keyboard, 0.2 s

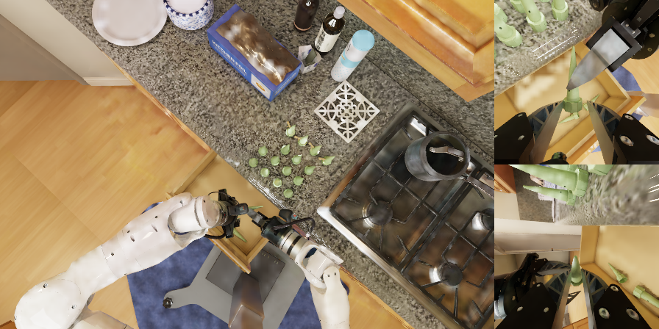R 2 933 -23, -75 36 56, 31 93 -19, 17. L -32 936 -27, 33 94 -3, 17 -9 -98, 39. Camera 952, 0 99 14, 100 0 0

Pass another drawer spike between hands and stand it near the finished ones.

R> d1 r1 x17 L> a4 r1 s2 e3 j2 z5
